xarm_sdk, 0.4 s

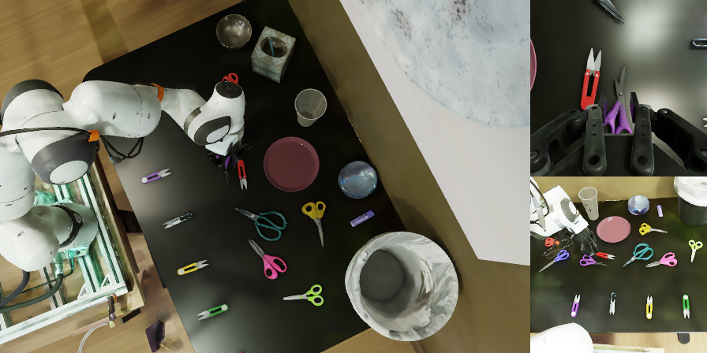R 516 7 69, -24 -37 -90, -97 7 23, 34. Camera 559 -240 1414, 4 12 -99, 93 -37 -1
arm.set_servo_cartesian([516.3, 6.6, 68.8, 165.9, -22.0, -89.0])
arm.set_gripper_position(320)

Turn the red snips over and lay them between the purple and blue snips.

arm.set_servo_cartesian([555.1, 12.4, 35.6, 180.6, -25.3, -103.6])
arm.set_gripper_position(313)
